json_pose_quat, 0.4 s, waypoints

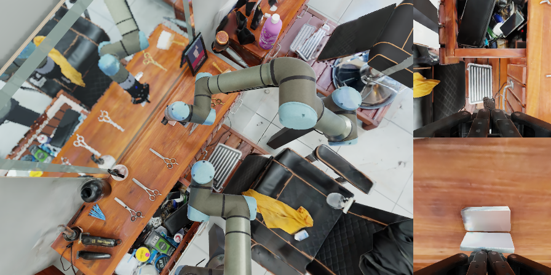R 656 11 31, 37 0 -93, 0 100 0, 0. L 323 161 136, 0 1 -100, 100 1 0, 1. Camera 295 181 1221, 11 -15 -98, -82 -57 0
{"right": {"position": [0.656, 0.011, 0.031], "rotation": [0.190, -0.001, 0.982, 0.001], "gripper": 0.000}, "left": {"position": [0.323, 0.161, 0.136], "rotation": [0.001, -0.705, -0.709, -0.002], "gripper": 0.001}}

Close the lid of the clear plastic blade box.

{"right": {"position": [0.657, 0.010, 0.026], "rotation": [0.189, -0.001, 0.982, -0.001]}, "left": {"gripper": 0.000}}
